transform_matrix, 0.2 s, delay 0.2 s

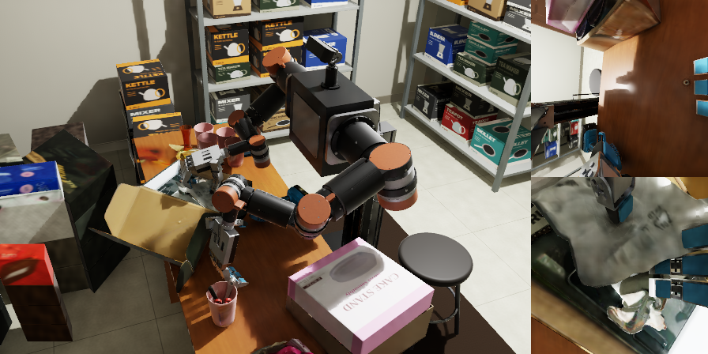R 458 -135 128, -11 8 -99, -77 62 14, 40, tips -100 -63 138, -102 -116 137, -76 -132 134, -50 -149 131. L 415 234 156, -91 -23 -35, 18 55 -82, 140, tips -104 38 147, -155 202 129, -123 216 130, -93 232 128. Camera 786 1472 1305, -28 -78 -56, -94 34 0
right matrix: -0.630 -0.768 -0.115 0.458 -0.776 0.625 0.082 -0.135 0.009 0.141 -0.990 0.128; gripper: 0.040; thumb: -0.100 -0.063 0.138; index: -0.102 -0.116 0.137; middle: -0.076 -0.132 0.134; ring: -0.050 -0.149 0.131
left matrix: -0.379 0.177 -0.908 0.415 0.805 0.548 -0.228 0.234 0.457 -0.817 -0.350 0.156; gripper: 0.140; thumb: -0.104 0.038 0.147; index: -0.155 0.202 0.129; middle: -0.123 0.216 0.130; ring: -0.093 0.232 0.128

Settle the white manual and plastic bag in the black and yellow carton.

right matrix: -0.631 -0.772 -0.074 0.466 -0.775 0.632 0.008 -0.155 0.041 0.062 -0.997 0.128; gripper: 0.049; thumb: -0.100 -0.062 0.138; index: -0.104 -0.119 0.139; middle: -0.078 -0.135 0.136; ring: -0.052 -0.152 0.133
left matrix: -0.378 0.178 -0.909 0.414 0.805 0.548 -0.227 0.234 0.457 -0.818 -0.350 0.156; gripper: 0.142
